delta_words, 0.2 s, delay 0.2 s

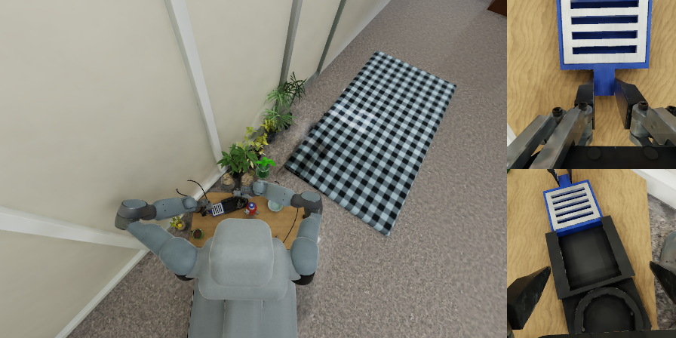R -123 1429 416, -64 77 -6, -10 0 100, 101. L -291 1474 346, 24 97 8, 34 0 -94, 20. Camera 1557, 2 91 42, 100 -2 0

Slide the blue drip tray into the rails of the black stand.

R tipaway 0 open 1 L right 7 away 2 tipaway 0 close 20
